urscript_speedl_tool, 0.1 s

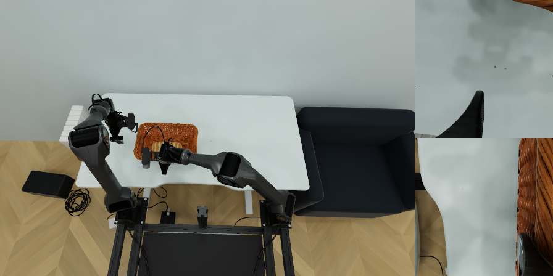R -186 959 379, -19 95 27, 3 -27 96, 13. L -400 927 499, 0 100 -2, 18 -2 -98, 87. Camera 1084, 1 89 46, 100 -2 0

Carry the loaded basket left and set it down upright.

speedl(in_tool([0.008, -0.017, 0.063, 0.00, 0.00, 0.00]), a=5) # right
rq_move(255) # right
speedl(in_tool([0.000, 0.000, 0.000, 0.00, 0.00, 0.00]), a=5) # left
rq_move(33) # left
